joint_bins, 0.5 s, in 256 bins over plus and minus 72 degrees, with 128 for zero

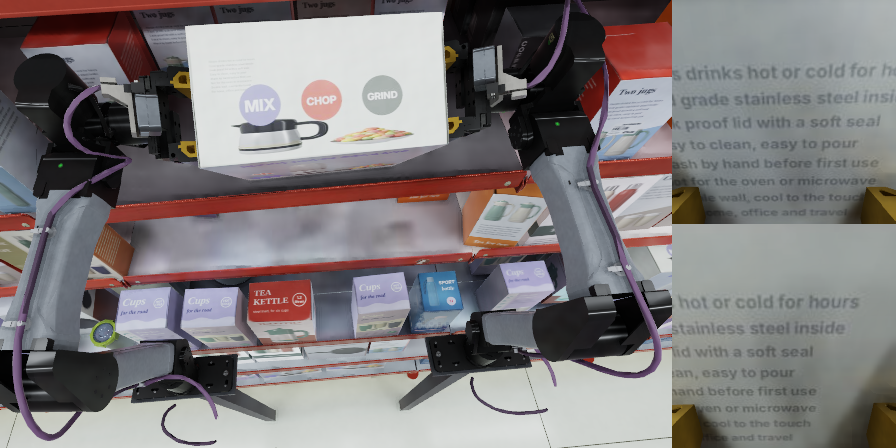R joints 0 73 83 1 -90 -24, 249 -146 482, 0 100 0, 81 0 58, 68. L joints -4 72 81 2 86 25, 243 125 477, -1 -100 1, -81 0 -58, 66. Camera -155 -6 840, 51 -3 -86, -8 -100 -2

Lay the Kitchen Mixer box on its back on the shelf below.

126 119 118 137 129 123 186 127 120 121 128 125 140 182
